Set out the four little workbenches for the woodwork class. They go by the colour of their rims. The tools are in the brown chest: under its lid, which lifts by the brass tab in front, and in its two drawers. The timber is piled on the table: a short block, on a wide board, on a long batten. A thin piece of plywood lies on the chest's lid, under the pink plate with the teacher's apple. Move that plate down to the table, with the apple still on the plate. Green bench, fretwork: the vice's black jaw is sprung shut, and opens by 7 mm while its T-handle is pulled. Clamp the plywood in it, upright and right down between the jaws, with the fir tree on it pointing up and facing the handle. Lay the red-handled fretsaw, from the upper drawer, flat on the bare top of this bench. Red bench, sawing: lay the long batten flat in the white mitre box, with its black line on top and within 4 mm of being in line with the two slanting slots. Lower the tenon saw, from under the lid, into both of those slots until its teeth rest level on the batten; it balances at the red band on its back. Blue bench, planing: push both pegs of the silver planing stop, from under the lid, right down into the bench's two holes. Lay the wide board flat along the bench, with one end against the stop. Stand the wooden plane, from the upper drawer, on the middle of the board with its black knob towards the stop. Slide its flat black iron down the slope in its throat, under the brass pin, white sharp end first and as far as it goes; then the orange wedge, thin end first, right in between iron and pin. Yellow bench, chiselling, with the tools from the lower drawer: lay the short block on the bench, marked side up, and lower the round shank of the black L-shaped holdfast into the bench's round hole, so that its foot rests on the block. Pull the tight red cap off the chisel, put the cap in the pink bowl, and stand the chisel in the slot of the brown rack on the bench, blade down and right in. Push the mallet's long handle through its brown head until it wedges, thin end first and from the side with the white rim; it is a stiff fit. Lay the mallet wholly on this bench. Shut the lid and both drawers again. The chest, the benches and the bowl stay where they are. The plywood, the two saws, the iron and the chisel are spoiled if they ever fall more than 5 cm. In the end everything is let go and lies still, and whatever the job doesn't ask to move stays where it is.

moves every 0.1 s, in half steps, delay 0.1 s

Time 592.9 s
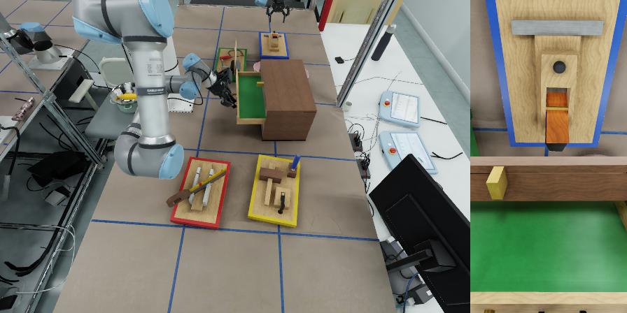C555 R497717484562579502502501400037 L564706667498590456600501498087

R542502502
R536502502
R540502502
R542502502
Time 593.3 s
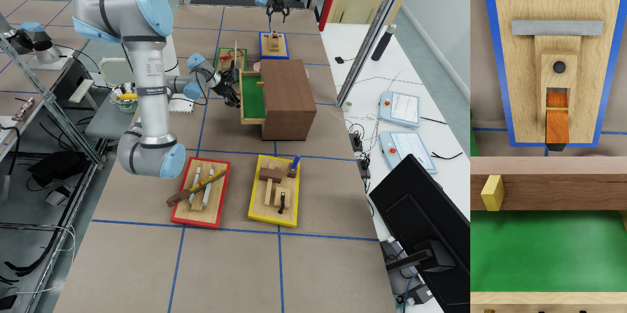C555 R502717484562579502502501400037 L564706667498590456600501498087

R538502502
R540502502
R542502502
R536502502
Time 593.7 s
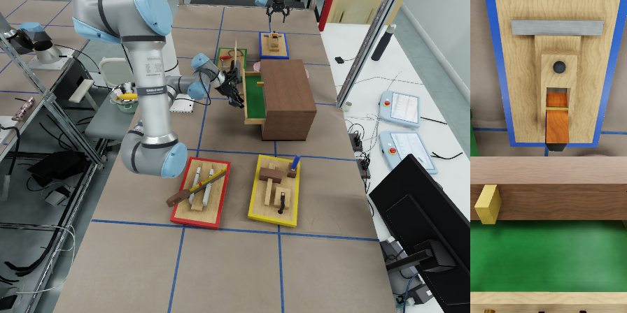C555 R506717484562579502502501400037 L564706667498590456600501498087

R540502502
R542502502
R538502502
R540502502
